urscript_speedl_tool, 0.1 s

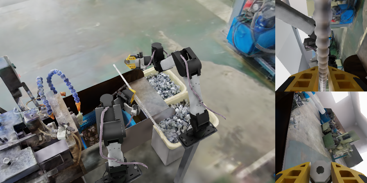R -49 935 997, -100 7 -5, -8 -86 51, 26. L -16 912 746, 69 4 72, -6 100 0, 10. Camera 1105, 0 77 64, 100 -1 0

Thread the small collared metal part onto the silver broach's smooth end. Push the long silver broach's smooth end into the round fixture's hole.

speedl(in_tool([-0.004, 0.058, 0.108, -0.03, 0.18, -0.65]), a=5) # right
rq_move(255) # right
speedl(in_tool([0.000, 0.000, 0.000, 0.00, 0.00, 0.00]), a=5) # left
rq_move(255) # left
